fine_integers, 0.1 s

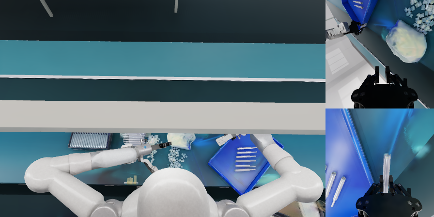R 436 -396 81, 14 11 -98, 84 52 18, 11. L 335 -5 228, 34 -77 -54, 13 60 -79, 14. Camera 67 26 1244, 43 0 -90, 1 -100 0
43640,-39561,8136,14917,26715,2478,1131,33534,-521,22798,-552,24703,-12560,1393

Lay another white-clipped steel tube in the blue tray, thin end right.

41812,-48730,7504,18803,24762,954,0,33540,-514,22788,-550,24701,-12555,1372
